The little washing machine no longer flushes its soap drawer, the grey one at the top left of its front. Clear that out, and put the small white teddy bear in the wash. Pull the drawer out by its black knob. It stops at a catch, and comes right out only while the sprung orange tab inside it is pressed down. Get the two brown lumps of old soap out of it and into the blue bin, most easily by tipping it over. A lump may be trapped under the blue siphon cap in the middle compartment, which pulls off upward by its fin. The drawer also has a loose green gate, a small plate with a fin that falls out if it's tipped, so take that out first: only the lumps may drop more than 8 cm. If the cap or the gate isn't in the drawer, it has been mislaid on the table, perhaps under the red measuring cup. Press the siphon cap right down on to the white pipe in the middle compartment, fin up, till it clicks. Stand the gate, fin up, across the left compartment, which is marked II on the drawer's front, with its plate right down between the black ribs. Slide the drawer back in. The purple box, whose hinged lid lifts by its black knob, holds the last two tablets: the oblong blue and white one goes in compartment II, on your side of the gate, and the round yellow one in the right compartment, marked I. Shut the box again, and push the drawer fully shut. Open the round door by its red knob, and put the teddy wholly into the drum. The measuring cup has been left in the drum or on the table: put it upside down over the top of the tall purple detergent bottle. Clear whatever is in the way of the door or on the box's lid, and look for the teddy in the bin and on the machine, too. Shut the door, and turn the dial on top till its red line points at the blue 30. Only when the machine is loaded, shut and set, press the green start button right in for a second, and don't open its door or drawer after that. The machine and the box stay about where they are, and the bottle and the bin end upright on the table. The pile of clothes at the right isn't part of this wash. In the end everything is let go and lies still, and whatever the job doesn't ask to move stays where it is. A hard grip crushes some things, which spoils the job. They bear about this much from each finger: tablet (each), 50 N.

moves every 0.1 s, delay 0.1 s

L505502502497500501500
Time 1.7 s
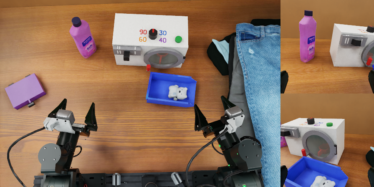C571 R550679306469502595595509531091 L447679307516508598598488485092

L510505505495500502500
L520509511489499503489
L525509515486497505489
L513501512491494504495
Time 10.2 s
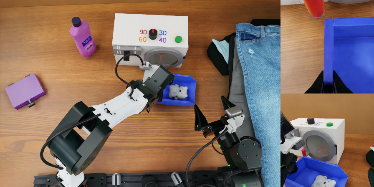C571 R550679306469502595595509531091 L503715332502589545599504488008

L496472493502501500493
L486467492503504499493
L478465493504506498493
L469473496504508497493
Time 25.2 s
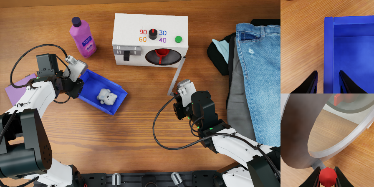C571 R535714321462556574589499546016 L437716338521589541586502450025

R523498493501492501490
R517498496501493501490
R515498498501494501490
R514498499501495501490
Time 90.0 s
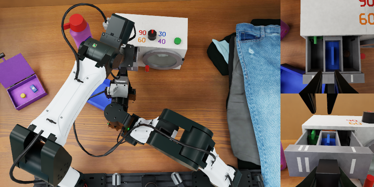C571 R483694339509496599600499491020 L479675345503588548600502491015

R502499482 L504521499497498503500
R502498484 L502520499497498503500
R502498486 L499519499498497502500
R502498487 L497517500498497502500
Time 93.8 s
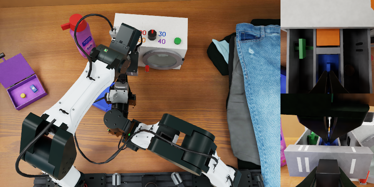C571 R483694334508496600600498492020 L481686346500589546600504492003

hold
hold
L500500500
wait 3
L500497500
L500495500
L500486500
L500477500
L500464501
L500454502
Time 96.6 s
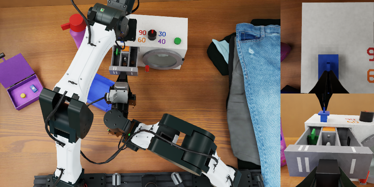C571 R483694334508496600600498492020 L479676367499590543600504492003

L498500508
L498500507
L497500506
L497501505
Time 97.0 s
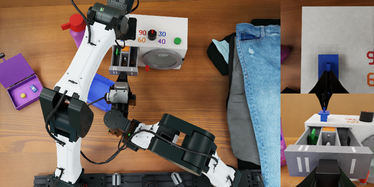C571 R483694334508496600600498492020 L479676368500590544600504492003

L497501505
L497501504
L497501504
L497500504
L498500503
L498500503
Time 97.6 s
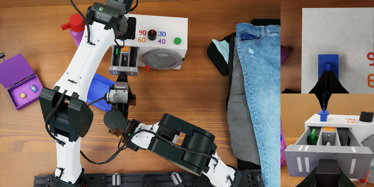C571 R483694334508496600600498492020 L479676369501590544600503492003

hold
hold
hold
hold
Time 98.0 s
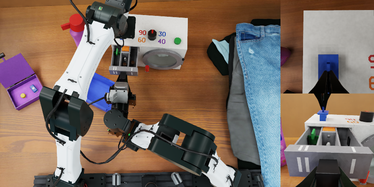C571 R483694334508496600600497492020 L479676370501589545600503492003

hold
L500500499500500500514
L500500499500500500513
L500500499500500500509
L501498498
L500498498
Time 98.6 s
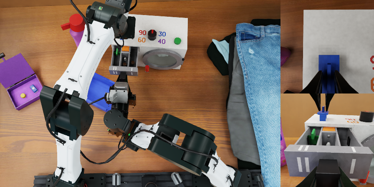C571 R483694334508496600600497492020 L478677370500590544600503492014

L500498498
L500498498
L500498498
L500498498
L500498498
L500498498
L500498498
L500498499
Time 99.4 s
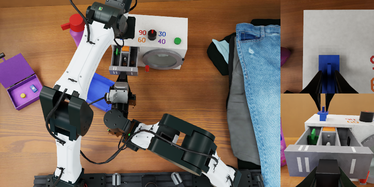C571 R483694334508496600600497492020 L478677370501590545600503492015

L500498499
L500498499
L500498499
hold
L500498499
hold
L500496499
L500493498
L501486498
L501480499
L504477499502500499500
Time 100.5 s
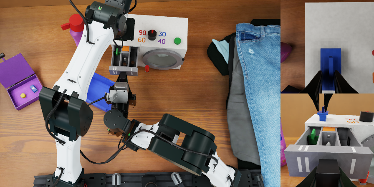C571 R483694334508496600600497492020 L477676366499591540600505492015

L506476499502500499500
L510489491497500499495
L513502487494499499495
L514509492494499499500
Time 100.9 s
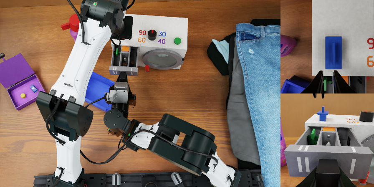C571 R483694334508496600600497492020 L476670362498593536600505492010

L516514495495499499500
L514516498495499498500
L513518497494499498500
L512520496493500499500
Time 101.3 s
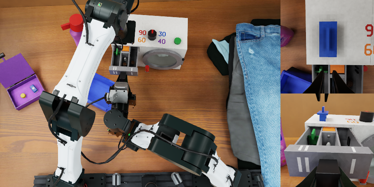C571 R483694334508496600600497492020 L478673358497595530600506492010

L512520498494500499500
L512517499495500499500
L512517500495500498490
L511518501495500498490
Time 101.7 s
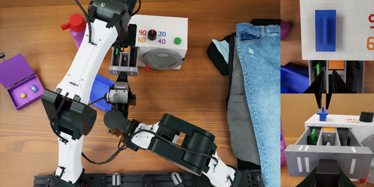C571 R483694334508496600600497492020 L479675356496596526599506492000

L511518502496500498500
L510516502496500499500
L509514502497499499500
L510513503
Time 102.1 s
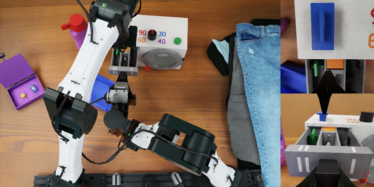C571 R483694334508496600600497492020 L479677355496597523599506492000

L510510504
L510510504
L510510504
L510510504
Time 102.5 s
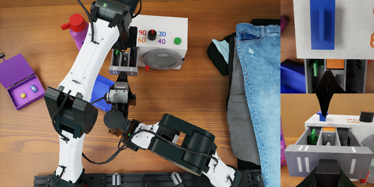C571 R483694334508496600600497492020 L479678355496597522600505492000

L508508505
L505503505
L503497505
L502494503
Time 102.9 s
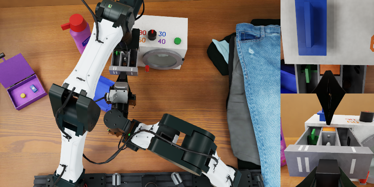C571 R483694334508496600600497492020 L481681356497598520600505492000

L501496502
hold
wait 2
L500504499
L501508499
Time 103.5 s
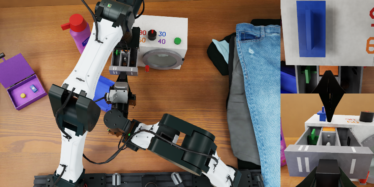C571 R483694334508496600600497492020 L482681358498597523600504492000

L499509496
L497508493
L497509493
L497510493
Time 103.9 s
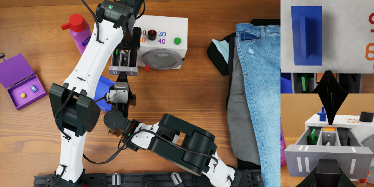C571 R483694334508496600600497492020 L482682358498597524600503492000

L497513493497500501500
L497516493496500502500
L497518493496500502500
L497518493496500502500
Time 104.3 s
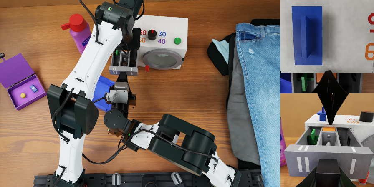C571 R483694334508496600600497492020 L482682358499597525600503492000

L497518493495500502500
L497518493495500502500
L497517493495500502500
L497518493495500502500
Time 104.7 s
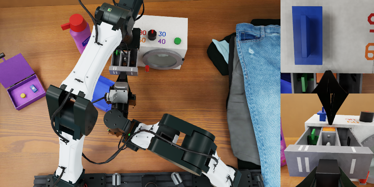C571 R483694334508496600600497492020 L482682358499597526600503492000

L497518493495500502500
L497518493494501502500
L497518493494500503500
L497517493494500502500
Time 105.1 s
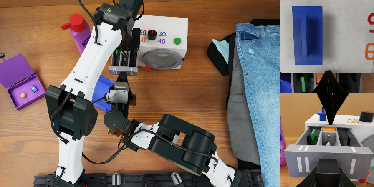C571 R483694334508496600600497492020 L482682358499596526600503493000

L497517493494500502500
L497517493495500502500
L498517493495501502500
L498517493494501502500
L497517493494500503500
L498516494494500502500
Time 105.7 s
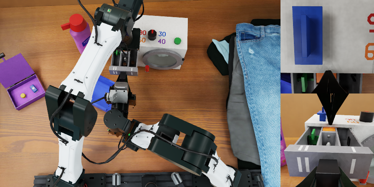C571 R483694334508496600600497492020 L482682358500596527600502493000

L498520494494500502500
L498522494495500502500
L497523493494500503500
L497526493494500503500
L498529493493501503500
L497529493493500503500
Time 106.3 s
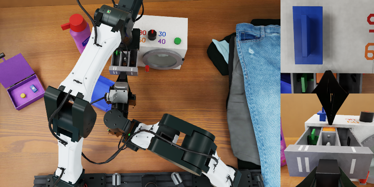C571 R483694334508496600600497492020 L482682358500596528600502493000

L497529493492500503500
L497529493492500503500
L497529493492500503500
L497529493492500503500
L497529493492500503500
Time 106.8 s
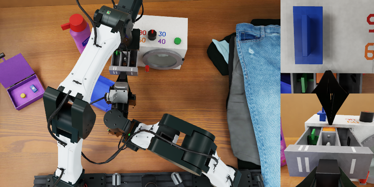C571 R483694334508496600600497492020 L482682358500596529600502493000

L497529493492500503500
L497529493492500503500
L497529493492500503500
L497529493492500504500
L497529493492501504500
L497529493492500503500
L497529493492500503500
L497529493492500504500
L500500500500500500500
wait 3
R499500496 L500501496
R499500493 L499501493
R499500492 L499502492
R499500489 L499501489
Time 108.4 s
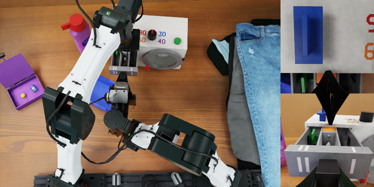C571 R483694334508496600600497492020 L482682358501595530600501493000

R499500487 L499501487
R499500485 L498501486
R499500486 L499494492
R500500489 L499489494
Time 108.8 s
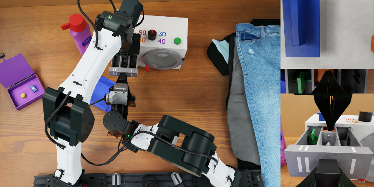C571 R483694333509496600600497491020 L482685355500596527600502492000

R500500491 L498489496
R499500491 L498489496
R499500491 L498489495
R499500491 L498489495
R500500492 L499489497
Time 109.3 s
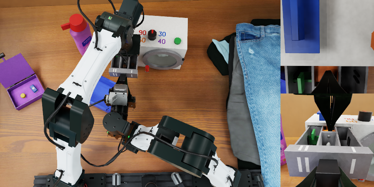C571 R483694332509496600600497491020 L482685354500596527600502492000

R500500495 L499490499
R499500497 L499491500
L500491500
L500493500
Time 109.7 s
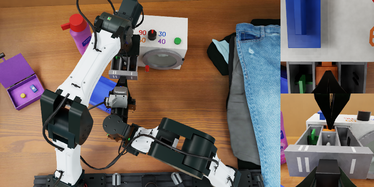C571 R483693330509496600600497491020 L482684354500596528600502492000

L500496500
L500498500
hold
hold
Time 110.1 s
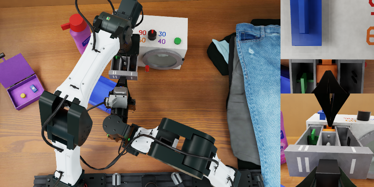C571 R483693330509496600600497491020 L482683353500596528600502492000

hold
L500496501
L500493501
L498488501502500500514
L496484502504500500506
L491486500505500500505
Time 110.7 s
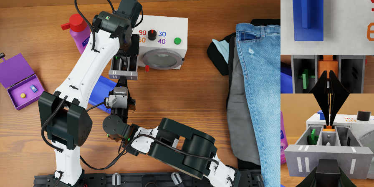C571 R483693330509496600600497491020 L481681352500596528600502492006

L487489498506500500500
L486495497505501501500
L486502499503501503500
L485507501502500503505
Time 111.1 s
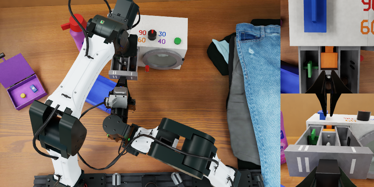C571 R483693330509496600600497491020 L480678350502594533600500491009

L484508502502500503505
L483507501502500503500
L483505502503500503500
L486504502503500503500
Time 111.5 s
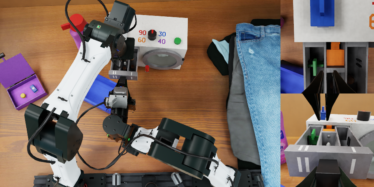C571 R483693330509496600600497491020 L478679349502594534600501491012

L488504503502499503500
L490504504501499503500
L491503505501499503500
L491503505501499503500
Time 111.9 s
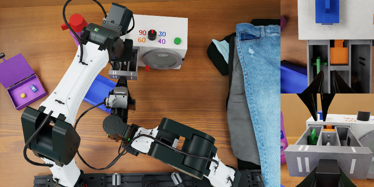C571 R483693330509496600600497491020 L477679349502593535600501491012

L491503505501499503500
L493503504
L495503503
L498503502
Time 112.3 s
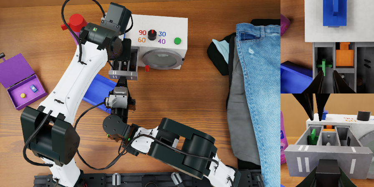C571 R483693330509496600600497491020 L475679350500593537600503492012

L499503501
L500503500
L500503500
L501502500
L501502500
L501502500
L501502500
L500502500
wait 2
L500502500
L501502500
hold
L499507501
L497511501
